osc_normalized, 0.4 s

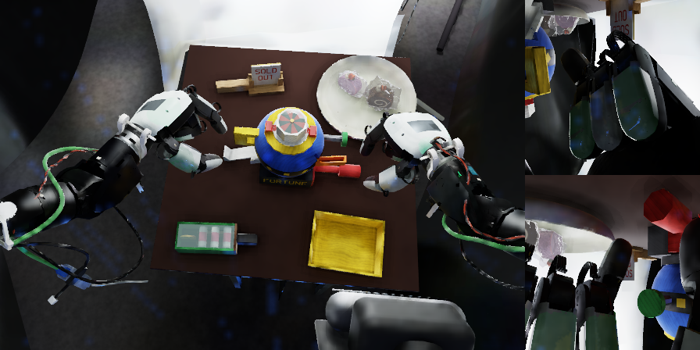R 431 -150 50, -9 86 -51, -100 -10 1, 43, tips 45 105 69, 47 38 75, 21 76 6, 35 74 -10, 48 73 -25. L 436 119 91, -5 -94 -34, 100 -5 0, 42, tips 31 -103 74, 31 -35 77, 20 -73 13, 36 -71 1, 49 -73 -16. Camera 131 19 767, 35 3 -94, 7 -100 0

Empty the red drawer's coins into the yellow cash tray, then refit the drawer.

[0.010, 0.001, -0.060, 0.011, 0.030, -0.144, -0.05, 0.000, 0.000, 0.000, 0.000, 0.000, 0.000, 0.000, 0.000, 0.000, 0.000, 0.000, 0.000, 0.000, 0.000, 0.000, 0.000, 0.000, 0.000, 0.000, 0.000, 0.000, 0.18, 0.000, 0.000, 0.000, 0.000, 0.000, 0.000, 0.000, 0.000, 0.000, 0.000, 0.000, 0.000, 0.000, 0.000, 0.000]
